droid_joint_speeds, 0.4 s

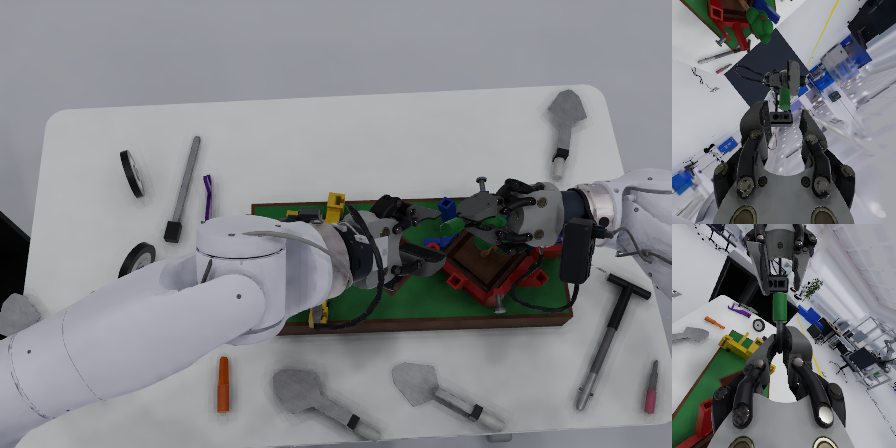R joints -39 -46 22 -68 -88 -29 -70, 448 -103 289, -3 99 16, 78 -8 62, 8. L joints 18 -46 -16 -117 -131 25 32, 415 -49 337, 35 -78 -51, 78 -5 62, 37. Camera 139 72 1019, 39 -2 -92, -6 -100 0

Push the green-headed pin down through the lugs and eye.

[0.00, 0.00, 0.00, 0.00, 0.00, 0.00, 0.00, 1.00, 0.01, -0.09, 0.03, 0.02, 0.03, -0.08, 0.09, 0.66]
